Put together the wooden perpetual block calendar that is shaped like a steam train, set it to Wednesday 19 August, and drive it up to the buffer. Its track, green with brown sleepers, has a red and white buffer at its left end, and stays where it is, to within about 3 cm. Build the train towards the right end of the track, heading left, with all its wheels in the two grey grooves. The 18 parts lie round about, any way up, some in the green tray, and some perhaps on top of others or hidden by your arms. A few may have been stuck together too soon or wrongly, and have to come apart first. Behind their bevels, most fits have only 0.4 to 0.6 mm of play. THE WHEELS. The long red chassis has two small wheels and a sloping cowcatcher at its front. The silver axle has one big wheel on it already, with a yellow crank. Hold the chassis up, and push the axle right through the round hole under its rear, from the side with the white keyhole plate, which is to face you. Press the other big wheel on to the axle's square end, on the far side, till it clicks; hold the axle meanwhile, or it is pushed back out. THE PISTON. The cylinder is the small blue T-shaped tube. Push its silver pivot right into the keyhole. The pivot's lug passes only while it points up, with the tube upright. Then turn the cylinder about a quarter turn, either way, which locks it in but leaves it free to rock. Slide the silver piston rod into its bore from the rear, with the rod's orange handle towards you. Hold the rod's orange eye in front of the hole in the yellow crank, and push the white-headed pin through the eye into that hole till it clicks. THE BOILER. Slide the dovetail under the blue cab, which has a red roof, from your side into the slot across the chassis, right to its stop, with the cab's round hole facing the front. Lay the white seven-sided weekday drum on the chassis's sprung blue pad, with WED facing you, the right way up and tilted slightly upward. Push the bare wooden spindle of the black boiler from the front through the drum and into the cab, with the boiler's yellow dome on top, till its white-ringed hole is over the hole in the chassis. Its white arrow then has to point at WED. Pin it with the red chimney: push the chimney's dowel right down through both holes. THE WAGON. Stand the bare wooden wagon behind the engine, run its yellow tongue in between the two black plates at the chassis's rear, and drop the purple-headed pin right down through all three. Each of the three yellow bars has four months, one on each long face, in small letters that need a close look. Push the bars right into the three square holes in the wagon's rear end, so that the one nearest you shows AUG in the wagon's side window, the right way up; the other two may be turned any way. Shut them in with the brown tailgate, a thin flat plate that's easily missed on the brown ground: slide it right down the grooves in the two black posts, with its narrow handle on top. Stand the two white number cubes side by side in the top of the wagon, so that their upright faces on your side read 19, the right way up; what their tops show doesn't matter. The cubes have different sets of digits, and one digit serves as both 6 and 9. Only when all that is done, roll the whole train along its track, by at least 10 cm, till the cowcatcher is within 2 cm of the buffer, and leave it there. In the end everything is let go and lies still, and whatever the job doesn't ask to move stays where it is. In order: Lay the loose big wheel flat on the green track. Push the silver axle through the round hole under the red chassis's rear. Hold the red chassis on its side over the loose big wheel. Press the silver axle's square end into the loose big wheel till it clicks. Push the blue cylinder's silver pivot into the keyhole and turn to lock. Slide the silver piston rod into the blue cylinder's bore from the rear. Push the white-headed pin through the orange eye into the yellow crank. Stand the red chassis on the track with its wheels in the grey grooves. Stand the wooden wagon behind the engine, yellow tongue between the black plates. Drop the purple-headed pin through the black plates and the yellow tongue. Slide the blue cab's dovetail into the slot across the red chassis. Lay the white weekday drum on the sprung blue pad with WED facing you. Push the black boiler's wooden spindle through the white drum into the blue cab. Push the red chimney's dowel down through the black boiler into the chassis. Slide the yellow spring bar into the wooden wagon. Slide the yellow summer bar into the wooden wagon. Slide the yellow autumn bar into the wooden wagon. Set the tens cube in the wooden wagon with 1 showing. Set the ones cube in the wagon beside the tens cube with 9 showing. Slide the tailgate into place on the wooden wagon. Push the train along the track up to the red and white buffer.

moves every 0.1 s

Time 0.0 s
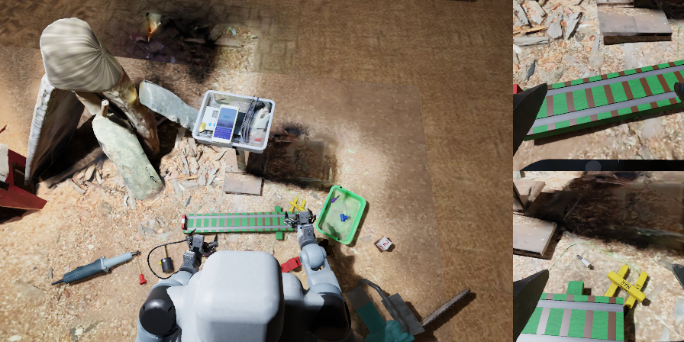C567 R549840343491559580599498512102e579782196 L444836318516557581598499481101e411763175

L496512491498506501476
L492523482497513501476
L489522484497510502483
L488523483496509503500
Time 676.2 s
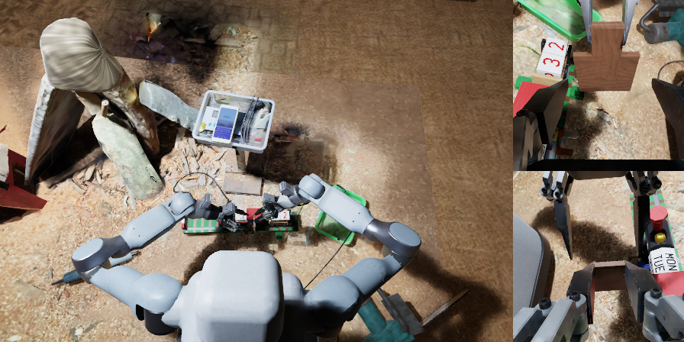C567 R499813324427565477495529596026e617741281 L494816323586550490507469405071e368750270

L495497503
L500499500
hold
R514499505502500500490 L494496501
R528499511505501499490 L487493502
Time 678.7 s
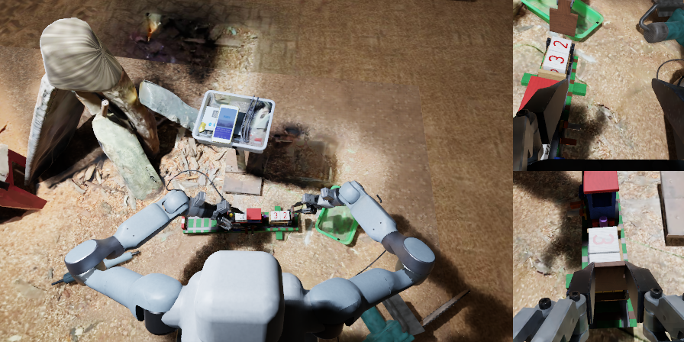C567 R544836340429570498499502600026e624740268 L489813324586550490507469405071e366747268

R504507500
R505508501501500500490
R503507500
R501504499
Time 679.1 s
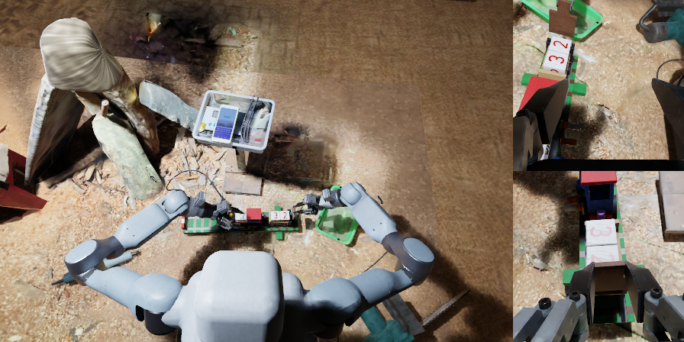C567 R546838341429570499499501600026e624740268 L489813324586550490507469405071e366747268

R499502499
R498501499
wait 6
R498501501498500500490
R496502502495500500490
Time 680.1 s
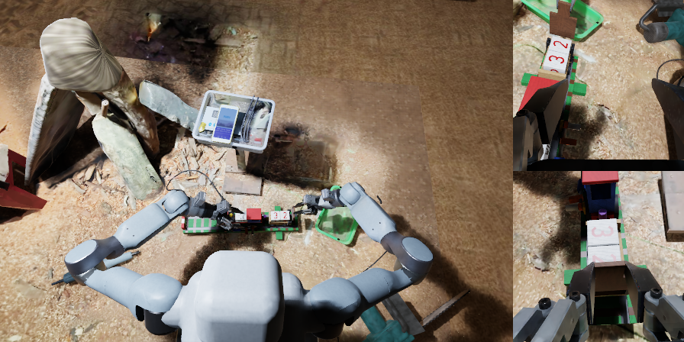C567 R545839340429570497499503600026e623741269 L489813324586550490507469405071e366747268

R495502503494500499490
R496501505495501499490
R495501505495501500490
R496502504494501500490
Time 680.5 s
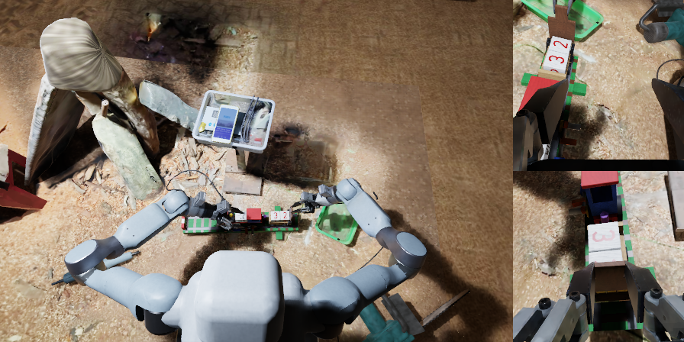C567 R543840341429570492499511599026e620743273 L489813324586550490507469405071e366747268

R498501503496500500490
R501500502
R501499501
hold
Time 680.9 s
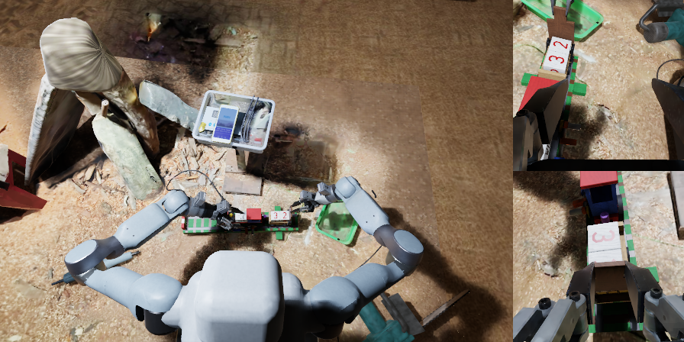C567 R542840342429570490499514599026e619744275 L489813324586550490507469405071e366747268

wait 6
R500501500501501500490
hold
R501502499
R500502499
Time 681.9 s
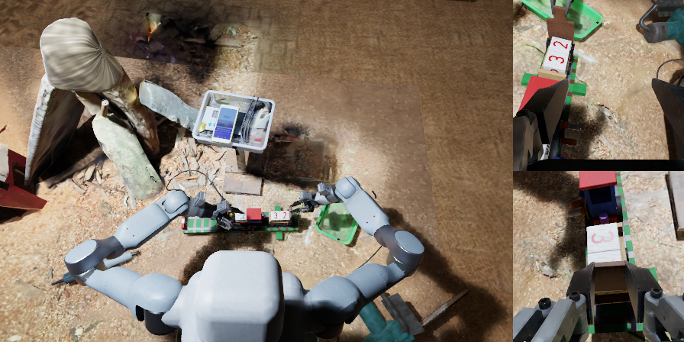C567 R542840342429570491500513599026e620744274 L489813324586550490507469405071e366747268

R500503499
R500503500
R501503500
R500503500
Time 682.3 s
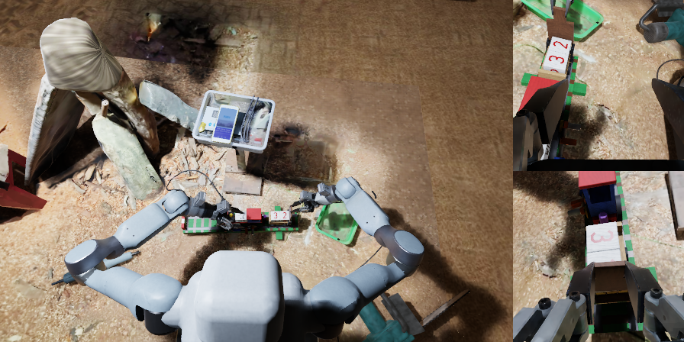C567 R542841342429570491500513599026e620744274 L489813324586550490507469405071e366747268

R500503499
R500503499
R500503500
R500503500
R500503501
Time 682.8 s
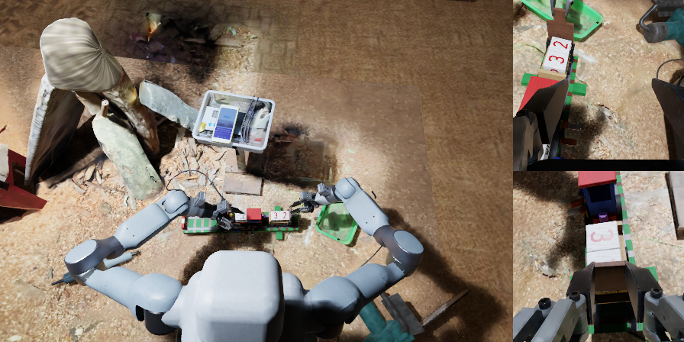C567 R542841342429570491500513599026e619744275 L489813324586550490507469405071e366747268

R500503501
R500502501501500499490
hold
R500501500
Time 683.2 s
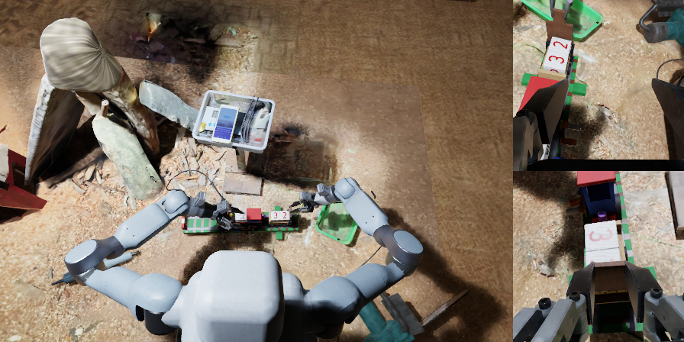C567 R542842342429570491500512599026e619744275 L489813324586550490507469405071e366747268

R501502499501500500490
R501502499502500500490
R501502499
R501502499502500500490
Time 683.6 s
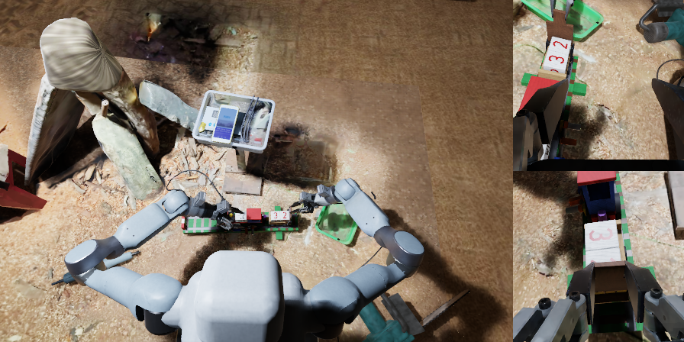C567 R542842342429570493500510599026e620744274 L489813324586550490507469405071e366747268

R501502499
R501502498502501500490
R500501499503500500490
R500501498
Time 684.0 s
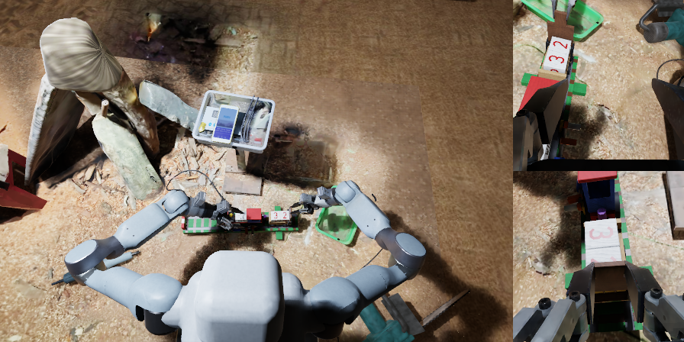C567 R542843341429571495500507600026e621744272 L489813324586550490507469405071e366747268

R500501499502500500490
hold
R500501499502500500490
R500501499
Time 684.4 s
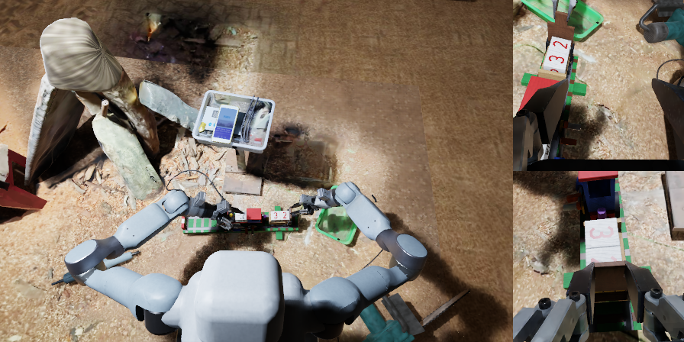C567 R542843341429571496500505600026e621743271 L489813324586550490507469405071e366747268

R500501499502500500490
R500501499
R500502499
R500502499502500500490
